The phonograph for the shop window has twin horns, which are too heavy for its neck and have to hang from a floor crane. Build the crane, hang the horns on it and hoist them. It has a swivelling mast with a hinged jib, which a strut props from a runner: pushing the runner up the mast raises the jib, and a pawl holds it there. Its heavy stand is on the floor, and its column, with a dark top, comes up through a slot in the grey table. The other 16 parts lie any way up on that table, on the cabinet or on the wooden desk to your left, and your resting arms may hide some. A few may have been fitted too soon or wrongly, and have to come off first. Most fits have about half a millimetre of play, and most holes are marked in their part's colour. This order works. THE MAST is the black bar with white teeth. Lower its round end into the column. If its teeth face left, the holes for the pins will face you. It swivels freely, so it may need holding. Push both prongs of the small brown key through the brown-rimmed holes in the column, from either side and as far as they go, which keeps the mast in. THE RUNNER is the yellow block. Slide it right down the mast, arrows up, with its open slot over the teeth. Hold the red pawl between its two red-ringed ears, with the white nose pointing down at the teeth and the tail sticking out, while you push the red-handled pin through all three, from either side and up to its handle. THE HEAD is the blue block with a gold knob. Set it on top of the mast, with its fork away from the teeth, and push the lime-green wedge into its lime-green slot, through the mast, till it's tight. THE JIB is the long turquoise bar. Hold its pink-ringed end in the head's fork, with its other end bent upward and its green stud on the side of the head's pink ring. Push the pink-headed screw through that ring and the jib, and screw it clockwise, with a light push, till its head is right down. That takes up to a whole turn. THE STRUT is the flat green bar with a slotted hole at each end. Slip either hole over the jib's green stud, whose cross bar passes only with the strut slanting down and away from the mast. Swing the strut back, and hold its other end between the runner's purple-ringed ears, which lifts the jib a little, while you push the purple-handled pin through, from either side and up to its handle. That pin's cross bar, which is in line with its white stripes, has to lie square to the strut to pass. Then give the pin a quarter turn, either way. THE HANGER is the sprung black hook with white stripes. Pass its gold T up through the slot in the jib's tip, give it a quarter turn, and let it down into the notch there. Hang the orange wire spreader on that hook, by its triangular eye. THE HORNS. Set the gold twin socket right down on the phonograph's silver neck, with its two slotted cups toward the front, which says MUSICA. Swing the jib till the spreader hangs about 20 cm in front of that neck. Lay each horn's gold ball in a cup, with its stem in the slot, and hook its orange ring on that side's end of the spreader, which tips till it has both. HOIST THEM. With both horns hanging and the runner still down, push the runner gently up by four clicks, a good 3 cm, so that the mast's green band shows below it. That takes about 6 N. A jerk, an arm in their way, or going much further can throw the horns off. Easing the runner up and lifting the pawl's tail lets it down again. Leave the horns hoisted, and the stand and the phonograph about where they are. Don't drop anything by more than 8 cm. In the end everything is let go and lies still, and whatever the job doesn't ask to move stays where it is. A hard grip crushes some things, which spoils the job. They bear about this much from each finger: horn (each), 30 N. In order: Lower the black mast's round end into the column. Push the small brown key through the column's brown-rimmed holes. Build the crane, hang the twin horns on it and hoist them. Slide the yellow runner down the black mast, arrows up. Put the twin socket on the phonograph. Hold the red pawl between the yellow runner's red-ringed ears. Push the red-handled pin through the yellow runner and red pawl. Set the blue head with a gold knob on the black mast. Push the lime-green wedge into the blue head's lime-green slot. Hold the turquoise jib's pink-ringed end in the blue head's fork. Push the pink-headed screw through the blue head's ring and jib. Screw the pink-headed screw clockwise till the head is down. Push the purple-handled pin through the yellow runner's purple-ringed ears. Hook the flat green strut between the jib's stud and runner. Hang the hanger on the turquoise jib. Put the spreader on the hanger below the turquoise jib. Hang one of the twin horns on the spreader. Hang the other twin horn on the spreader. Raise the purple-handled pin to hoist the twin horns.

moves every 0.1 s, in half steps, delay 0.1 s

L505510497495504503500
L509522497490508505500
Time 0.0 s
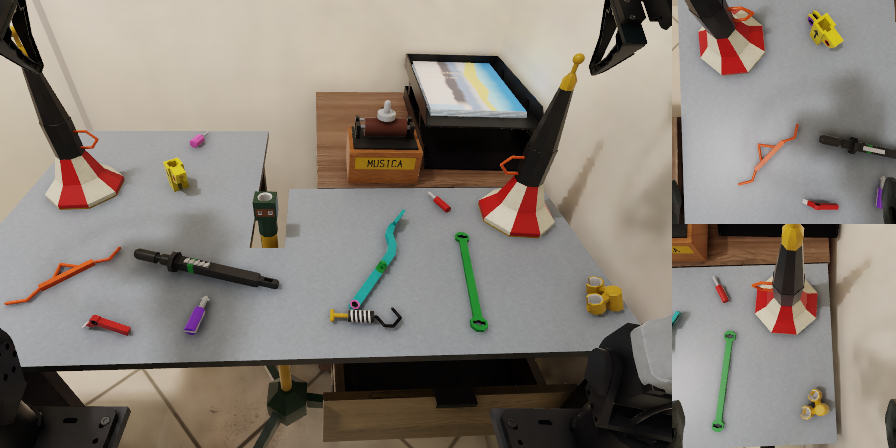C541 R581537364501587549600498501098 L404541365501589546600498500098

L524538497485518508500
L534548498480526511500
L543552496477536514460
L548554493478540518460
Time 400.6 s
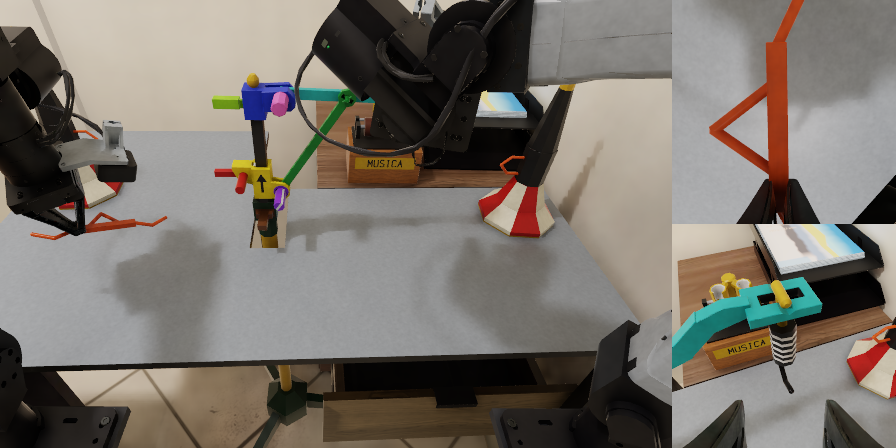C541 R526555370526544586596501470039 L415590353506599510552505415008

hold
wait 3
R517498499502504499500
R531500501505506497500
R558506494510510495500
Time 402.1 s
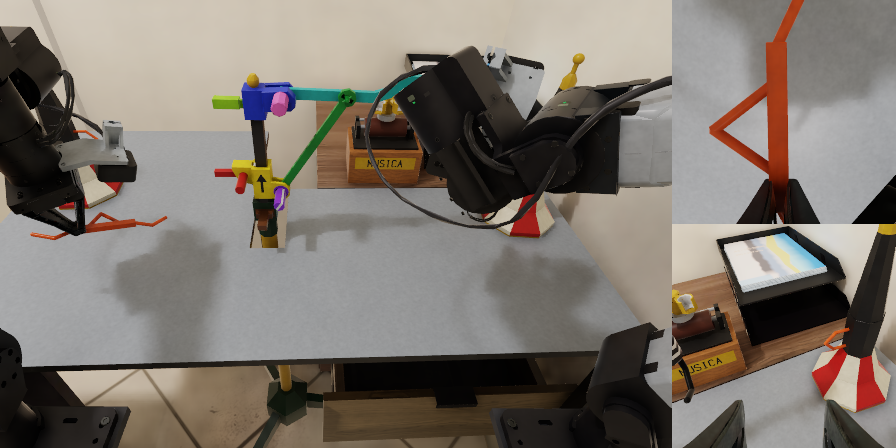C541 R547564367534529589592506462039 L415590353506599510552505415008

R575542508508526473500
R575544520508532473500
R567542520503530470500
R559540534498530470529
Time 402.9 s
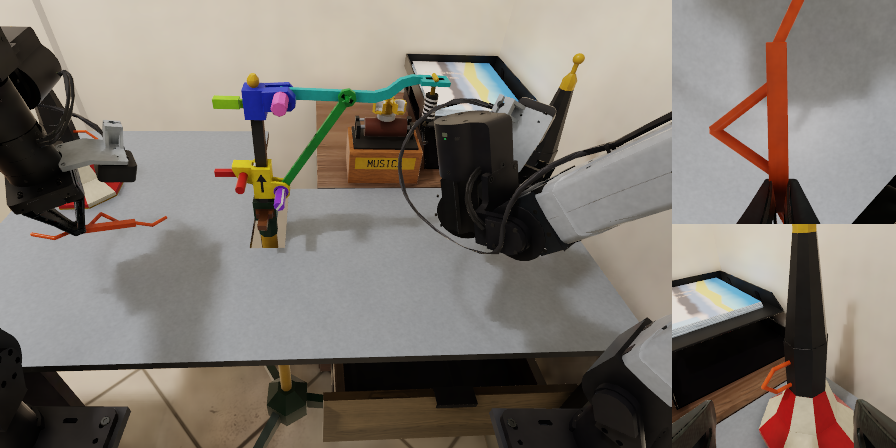C541 R564574379562509578577505437067 L415590353506599510552505415008

R540526562498526485500
R540522554496522486500
R540520539493520488500
R539516530495516490500
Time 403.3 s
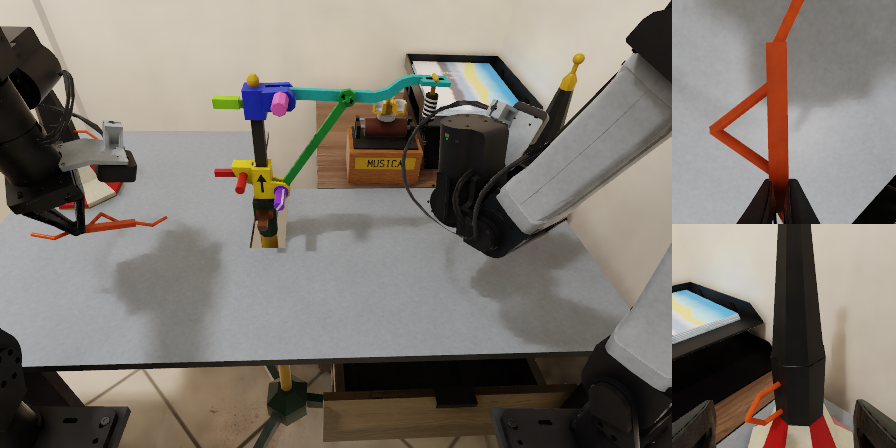C541 R570578386570506571571503429067 L415590353506599510552505415008

R531512528497514491500
R527512527498512493500
R522512523496510493500
R521510521495508494500
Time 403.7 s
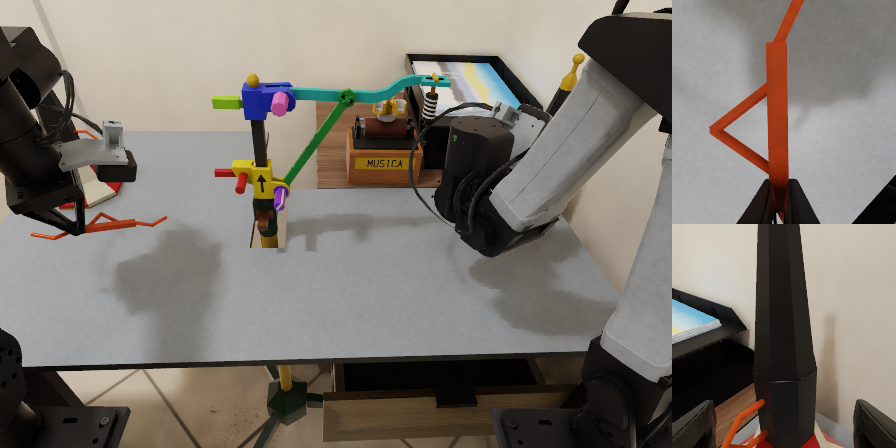C541 R574579388574503567567502426067 L415590353506599510552505415008

R516508517495506496500
R515504519
R514504523498500499500
R515504525
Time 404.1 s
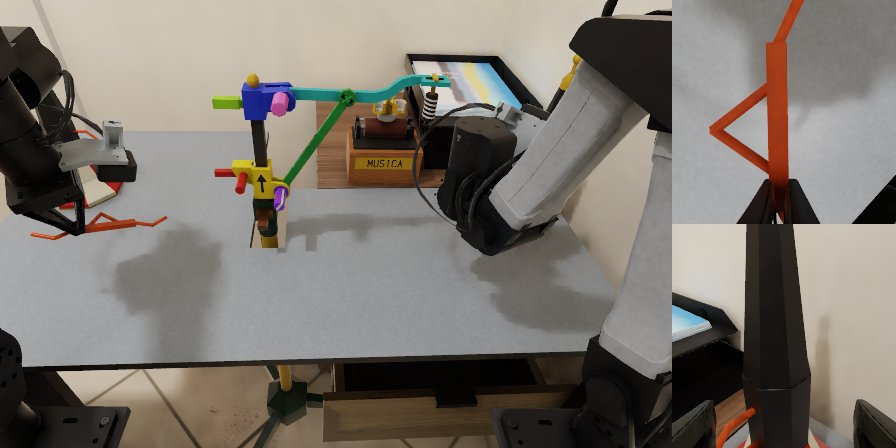C541 R577579389576503565565501424067 L415590353506599510552505415008

R510506524
R504504522
R500506521
R503506520
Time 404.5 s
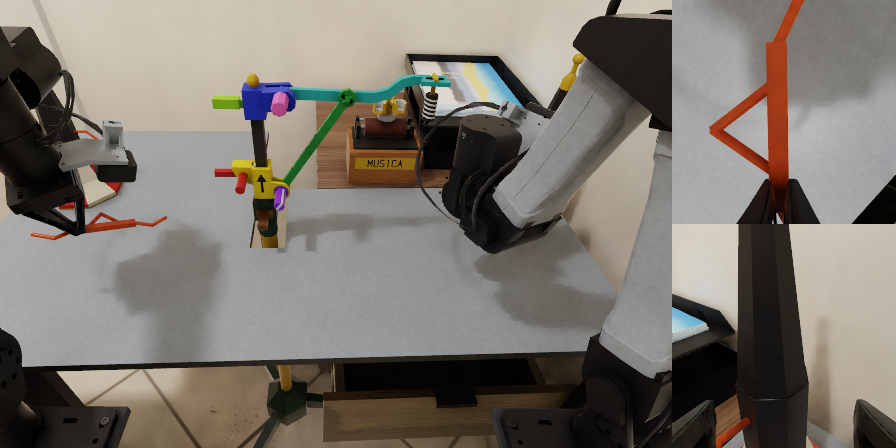C541 R577579390576503565565501424067 L415590353506599510552505415008

R503506520
R503506518
R500504513
R500502508
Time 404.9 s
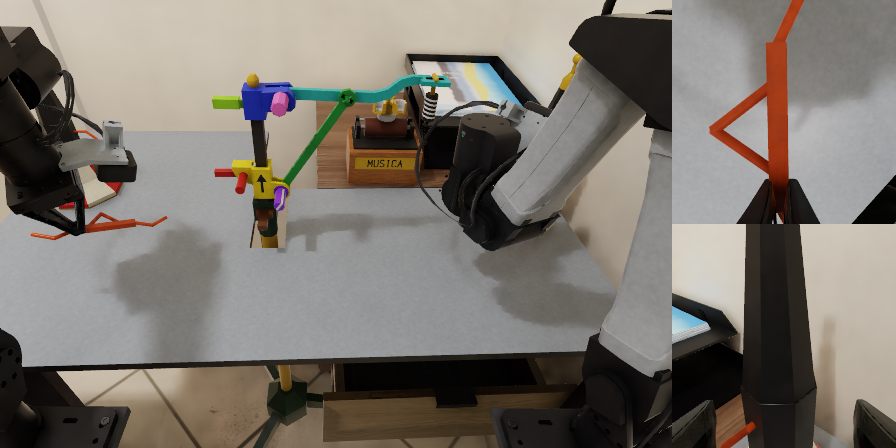C541 R577580392575503566566500424067 L415590353506599510552505415008

R499502504
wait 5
R505500504
R510500507501498498500
R518500516
